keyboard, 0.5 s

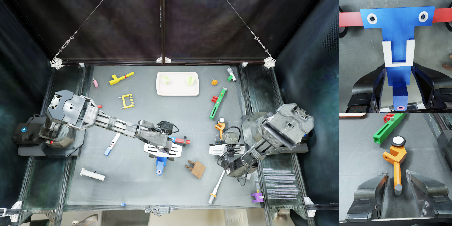R 264 954 319, 2 50 87, 100 -1 -1, 30. L -16 942 214, 0 100 1, 99 0 -15, 44. Camera 974, 1 91 42, 100 -2 0

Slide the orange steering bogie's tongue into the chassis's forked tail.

R> d1 x1 L> x44
